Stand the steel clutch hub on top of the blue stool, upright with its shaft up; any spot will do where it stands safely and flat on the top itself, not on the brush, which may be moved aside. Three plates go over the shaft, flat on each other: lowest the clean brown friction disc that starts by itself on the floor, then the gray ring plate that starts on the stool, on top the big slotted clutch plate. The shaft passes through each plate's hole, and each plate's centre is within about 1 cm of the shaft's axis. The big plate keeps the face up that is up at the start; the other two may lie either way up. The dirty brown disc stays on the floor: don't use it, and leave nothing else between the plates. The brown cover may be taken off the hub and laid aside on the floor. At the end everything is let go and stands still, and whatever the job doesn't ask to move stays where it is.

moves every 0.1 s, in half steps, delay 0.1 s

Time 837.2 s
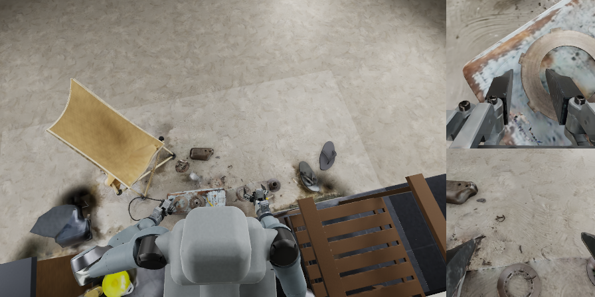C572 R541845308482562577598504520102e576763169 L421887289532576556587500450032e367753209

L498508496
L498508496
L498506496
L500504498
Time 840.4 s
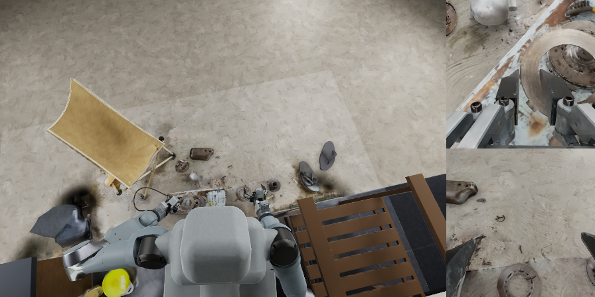C572 R541845308482562577598504520102e576763169 L438874291545577545570500429020e362746215

L551496515502518498490
L526500505500508498490
L508498504
hold
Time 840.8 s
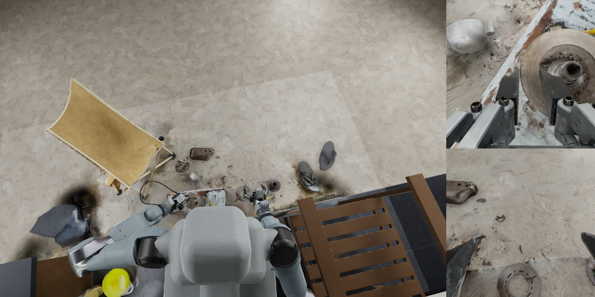C572 R541845308482562577598504520102e576763169 L447873293551576540562500421020e364751217

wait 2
L514514497
L526528494
L525542491
L512550497
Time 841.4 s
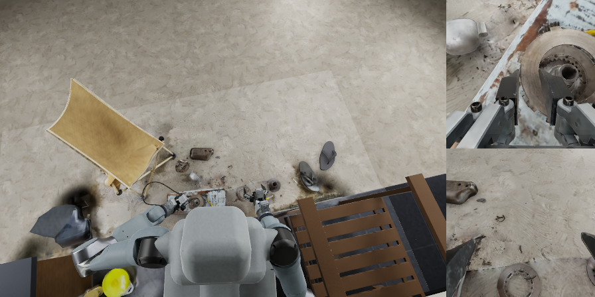C572 R541845308482562577598504520102e576763169 L450876292551576540561500421020e366755216

L502544498
L498534500
L498518500500500500514
L498506500500500500509
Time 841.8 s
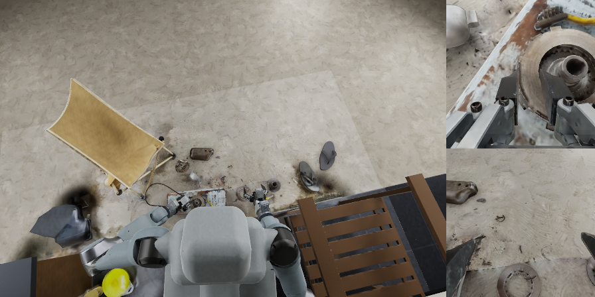C572 R541845308482562577598504520102e576763169 L451884292551576540562500421021e370761216

L500502500500500500506
hold
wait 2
R512496505502506500500 L500482500
R524492507504510500500 L500462500
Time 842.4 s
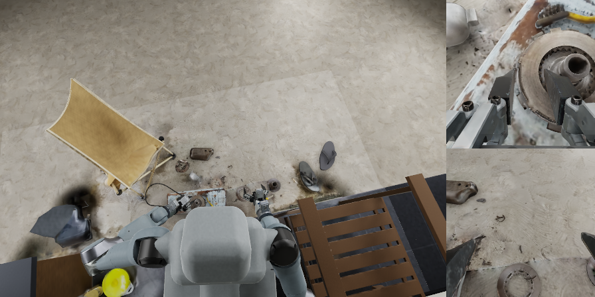C572 R542844308483561577598503519102e576763169 L451884292551576540562500421028e370761216

R541486512506518500500 L510450505500502500500
R555480517508526500500 L522450505500504500500
R557476519510528501500e496500498 L553468513502508500500
R557476519510526501500e510500503 L579488521502510500500
